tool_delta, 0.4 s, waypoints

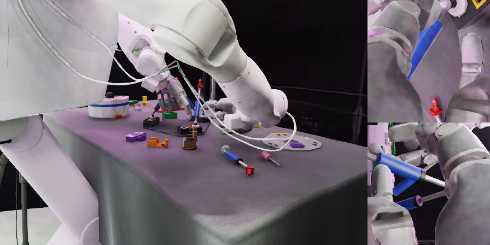R 67 186 958, -92 12 37, -35 -67 -66, 35, tips -52 -75 197, -49 -117 196, -27 -78 95, -8 -80 90, 11 -87 79. L 13 207 1035, 36 68 -64, 5 67 74, 29, tips -50 76 193, -49 114 193, -30 81 94, -8 84 90, 10 90 79. Camera 267, 0 22 98, 100 0 0

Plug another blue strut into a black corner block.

R392432406546501487503t500500500i500501500 L511501490497499498503t500500500i500500500
